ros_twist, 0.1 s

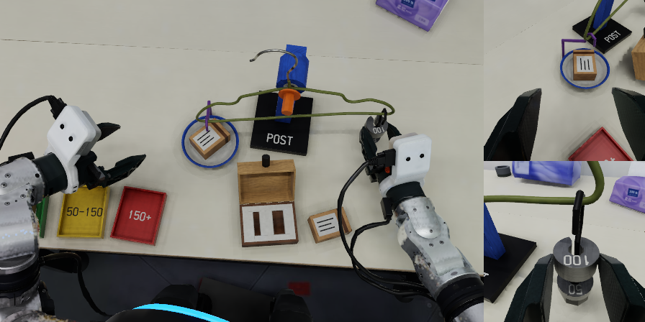R 413 -136 91, 87 43 -22, 44 -90 0, 34. L 267 215 147, 72 -47 -51, -54 -84 1, 57. Camera 82 -9 712, 34 10 -94, 27 -96 0

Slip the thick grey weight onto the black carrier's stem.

right_twist: {linear: {x: 0.009, y: 0.004, z: -0.001}, angular: {x: 0.00, y: 0.00, z: 0.00}}
right_gripper: {position: 0.023}
left_twist: {linear: {x: 0.000, y: 0.000, z: 0.000}, angular: {x: 0.00, y: 0.00, z: 0.00}}
left_gripper: {position: 0.058}
